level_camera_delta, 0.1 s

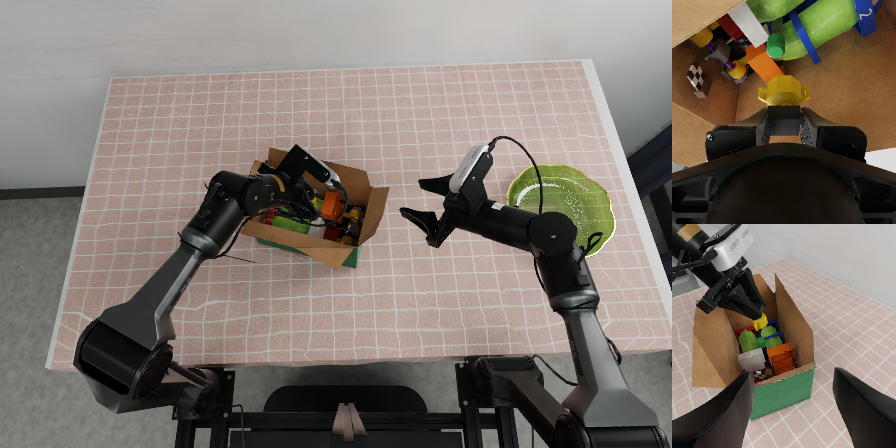R 126 635 301, -74 46 48, 55 1 83, 58. L -71 713 358, 38 83 42, -72 -3 70, 25. Camera 915, -2 93 37, 100 2 0

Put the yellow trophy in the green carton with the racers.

R500500500500500500501 L500521496493500503475
